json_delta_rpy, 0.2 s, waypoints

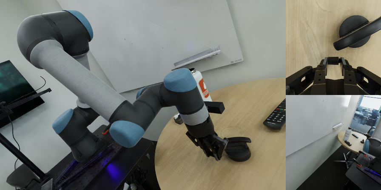R 541 228 47, -1 0 -100, 99 -12 -1, 25. Camera 771 -50 455, -79 54 -31, 61 63 -48

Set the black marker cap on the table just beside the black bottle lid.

{"arm": {"position": {"x": -16.3, "y": 2.4, "z": -2.4}, "rotation": {"roll": 0.1, "pitch": -0.6, "yaw": -8.7}, "grip": 0.00}}
